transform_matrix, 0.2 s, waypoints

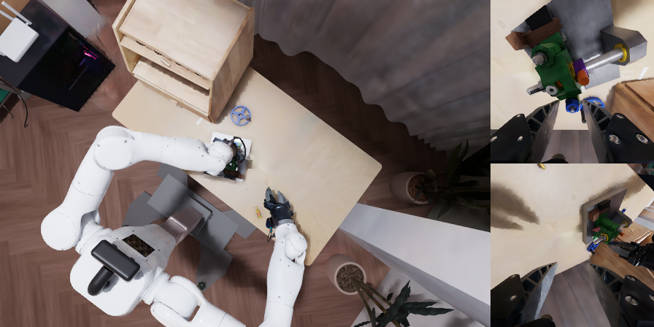R 451 -280 165, 51 53 -68, -18 84 52, 52. L 511 -29 130, 34 -1 -94, 2 100 0, 38. Camera 429 -148 1280, 4 3 -100, 58 -81 0
right matrix: -0.844 -0.179 0.506 0.451 0.139 0.838 0.528 -0.280 -0.518 0.516 -0.682 0.165; gripper: 0.052
left matrix: -0.939 0.023 0.343 0.511 0.023 1.000 -0.006 -0.029 -0.343 0.002 -0.939 0.130; gripper: 0.038

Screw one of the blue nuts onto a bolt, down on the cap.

right gripper: 0.051
left matrix: -0.938 0.021 0.346 0.512 0.019 1.000 -0.007 -0.030 -0.346 0.000 -0.938 0.131
